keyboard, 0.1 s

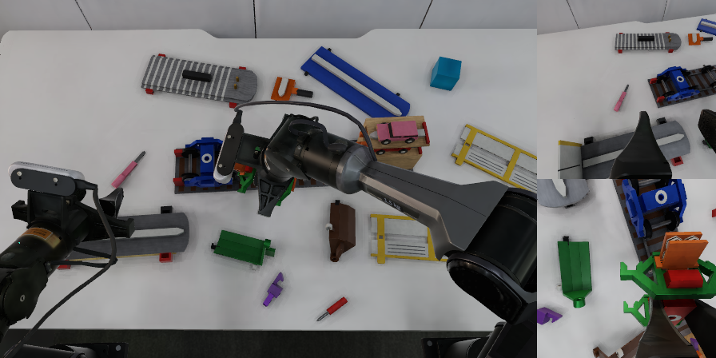R -3 694 301, -15 96 25, 26 -21 94, 26. L -259 611 229, 13 64 76, 99 0 -17, 52. Camera 845, -1 92 38, 100 1 0

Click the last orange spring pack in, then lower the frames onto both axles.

R> d2 f1 w3 i2 q6 l3 x26
